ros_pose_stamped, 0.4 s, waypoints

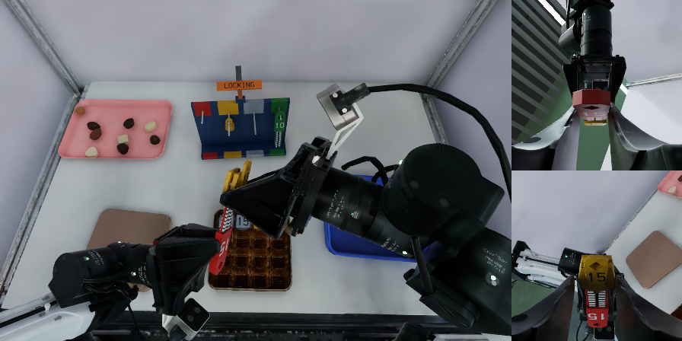R 183 -4 419, 45 89 -5, 63 -35 -70, 34. L 131 26 356, -15 -92 35, 62 -37 -69, 26. Camera 27 -23 737, 49 1 -87, 1 -100 0
right_pose: {position: {x: 0.1831, y: -0.0039, z: 0.4190}, orientation: {x: -0.713, y: -0.122, z: -0.407, w: 0.557}}
right_gripper: {position: 0.0343}
left_pose: {position: {x: 0.1308, y: 0.0263, z: 0.3561}, orientation: {x: 0.249, y: 0.512, z: -0.788, w: 0.235}}
left_gripper: {position: 0.0257}

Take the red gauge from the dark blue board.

right_pose: {position: {x: 0.1862, y: -0.0035, z: 0.4229}, orientation: {x: -0.719, y: -0.126, z: -0.404, w: 0.552}}
right_gripper: {position: 0.0000}
left_pose: {position: {x: 0.1314, y: 0.0266, z: 0.3561}, orientation: {x: 0.249, y: 0.512, z: -0.788, w: 0.236}}
left_gripper: {position: 0.0000}
